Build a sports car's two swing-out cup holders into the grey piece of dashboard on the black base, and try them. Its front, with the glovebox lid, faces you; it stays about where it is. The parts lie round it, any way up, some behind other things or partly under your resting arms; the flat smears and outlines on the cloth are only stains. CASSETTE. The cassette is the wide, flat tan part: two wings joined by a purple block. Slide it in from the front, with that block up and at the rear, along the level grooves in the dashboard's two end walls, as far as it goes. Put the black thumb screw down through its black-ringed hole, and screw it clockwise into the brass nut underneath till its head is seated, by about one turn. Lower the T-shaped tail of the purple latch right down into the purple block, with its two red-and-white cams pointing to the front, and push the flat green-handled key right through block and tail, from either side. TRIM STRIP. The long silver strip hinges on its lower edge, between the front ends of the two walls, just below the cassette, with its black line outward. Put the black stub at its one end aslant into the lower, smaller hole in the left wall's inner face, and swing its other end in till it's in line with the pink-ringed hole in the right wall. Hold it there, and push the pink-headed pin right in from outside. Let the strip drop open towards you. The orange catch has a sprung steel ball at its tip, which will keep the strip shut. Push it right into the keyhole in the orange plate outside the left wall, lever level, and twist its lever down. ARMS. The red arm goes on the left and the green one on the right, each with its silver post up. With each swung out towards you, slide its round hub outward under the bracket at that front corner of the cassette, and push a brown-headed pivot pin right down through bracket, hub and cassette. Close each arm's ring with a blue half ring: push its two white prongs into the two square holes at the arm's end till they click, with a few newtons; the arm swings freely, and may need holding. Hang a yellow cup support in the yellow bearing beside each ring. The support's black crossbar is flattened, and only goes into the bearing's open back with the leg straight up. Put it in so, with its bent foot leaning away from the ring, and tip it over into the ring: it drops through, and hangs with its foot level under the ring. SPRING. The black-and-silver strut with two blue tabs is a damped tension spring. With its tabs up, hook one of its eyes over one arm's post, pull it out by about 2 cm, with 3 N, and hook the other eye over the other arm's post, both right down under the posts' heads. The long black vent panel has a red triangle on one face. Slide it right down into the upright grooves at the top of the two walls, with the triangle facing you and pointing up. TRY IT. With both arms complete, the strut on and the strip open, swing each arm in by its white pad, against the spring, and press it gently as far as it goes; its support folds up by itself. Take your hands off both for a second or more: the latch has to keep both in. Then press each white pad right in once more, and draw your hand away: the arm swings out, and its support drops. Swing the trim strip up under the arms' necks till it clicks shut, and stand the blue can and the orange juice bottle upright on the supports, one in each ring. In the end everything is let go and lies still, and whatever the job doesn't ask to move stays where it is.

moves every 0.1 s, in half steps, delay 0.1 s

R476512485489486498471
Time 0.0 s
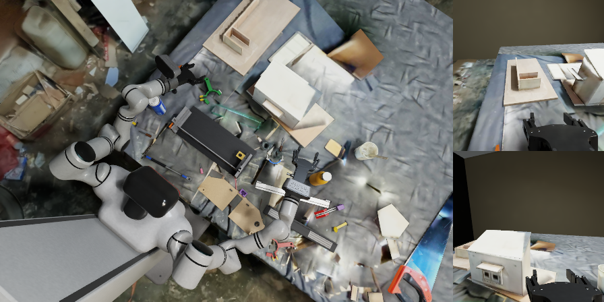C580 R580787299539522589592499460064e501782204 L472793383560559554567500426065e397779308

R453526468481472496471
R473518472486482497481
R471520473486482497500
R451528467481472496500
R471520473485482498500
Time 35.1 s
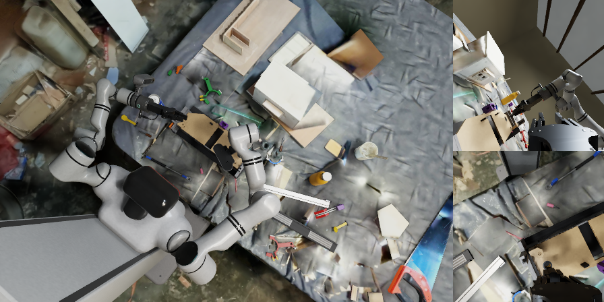C580 R515802298501600499443501582021e527729249 L461774326592490462472415455030e374779307

R501498502501398502490
R499498503500398500490
R498498501500398500490
R498498501499398503490
R500498500499398503490
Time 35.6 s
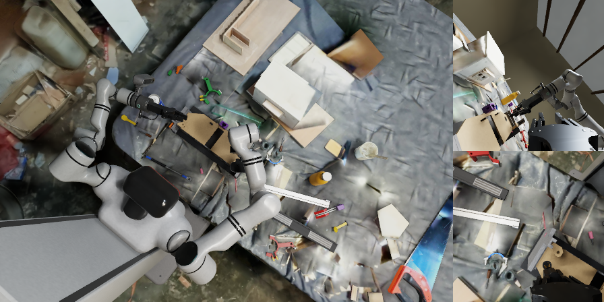C580 R515802298500600499400500496021e528727249 L461774326592490462472415455030e374779307

R499498503501400502490
R499498503500398500490
R498498501500398500490
R498498501501398502490
R500498500501398502490
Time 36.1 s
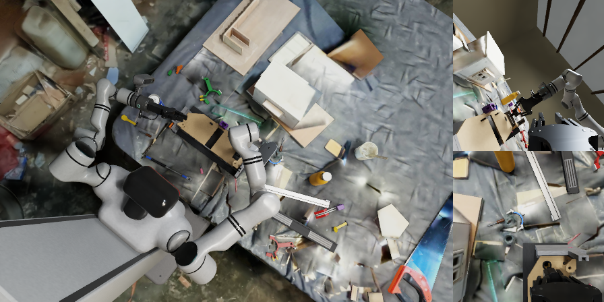C580 R515802298500600499449499414021e528726249 L461774326592490462472415455030e374779307

R500498500501398502490
R498500501501398502490
R498500501500398500490
R498498501500398500490
R498498501501398502490
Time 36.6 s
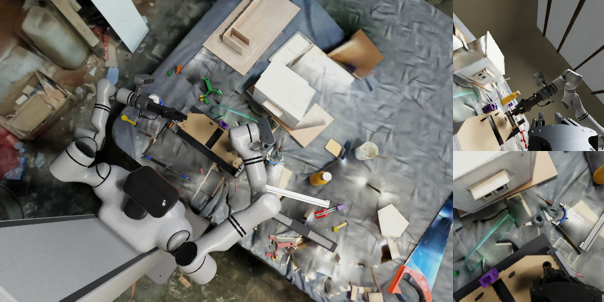C580 R516802298500600499544499410021e528726249 L461774326592490462472415455030e374779307

R498498501501398502490
R499498498500398500490
R499498498500398500490
R498498501501398502490e498506501
R498498501501398502490e498508501
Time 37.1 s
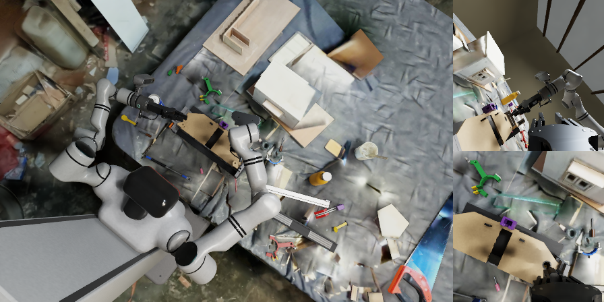C580 R516801299500600500599500489021e528725248 L461774326592490462472415455030e374779307

R499502498498398501490
R497502499498396501490
R498500501500398500490
R497500502501398502490
R498498501501398502490
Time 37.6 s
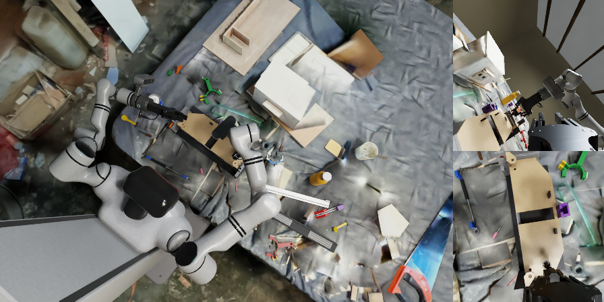C580 R516802299500600499563501578021e528725249 L461774326592490462472415455030e374779307

R500498500500398500490
R500498500500444500490
R497498502500490500490
hold
hold
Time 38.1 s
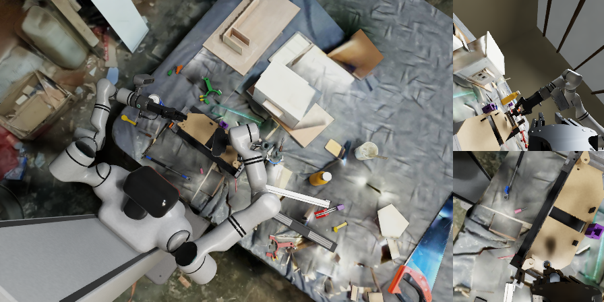C580 R515802299500600499513501599021e528725249 L461774326592490462472415455030e374779307

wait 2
R499514498
R499526498
R500528496
R501516497
R502512499
